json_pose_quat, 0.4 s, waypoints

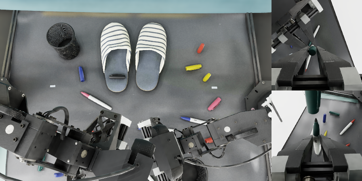R -166 -3 221, -30 84 -45, 94 34 0, 10. L -170 5 320, -17 -46 -87, -94 34 0, 12. Camera -159 -21 784, 28 1 -96, 2 -100 -1
{"right": {"position": [-0.166, -0.003, 0.221], "rotation": [0.430, -0.489, -0.697, -0.301], "gripper": 0.010}, "left": {"position": [-0.170, 0.005, 0.320], "rotation": [0.208, 0.554, -0.793, 0.145], "gripper": 0.012}}

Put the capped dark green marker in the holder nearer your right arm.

{"right": {"position": [-0.166, -0.004, 0.220], "rotation": [0.430, -0.488, -0.696, -0.304], "gripper": 0.000}, "left": {"position": [-0.168, 0.004, 0.316], "rotation": [0.202, 0.559, -0.791, 0.145], "gripper": 0.000}}
